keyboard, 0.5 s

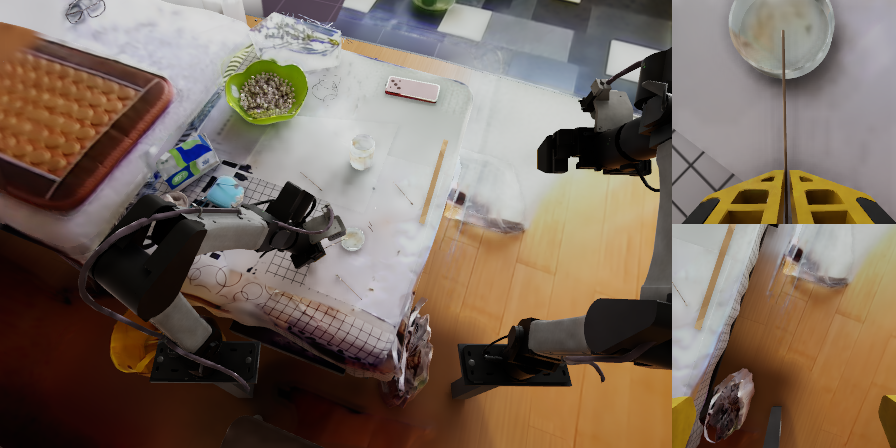R 407 529 428, 0 89 46, 100 1 -2, 94. L -41 824 409, 45 87 21, 41 1 -91, 1. Camera 849, 0 87 50, 100 0 0

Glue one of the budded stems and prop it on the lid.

L> a1 f6 s3 k1 j1 z19
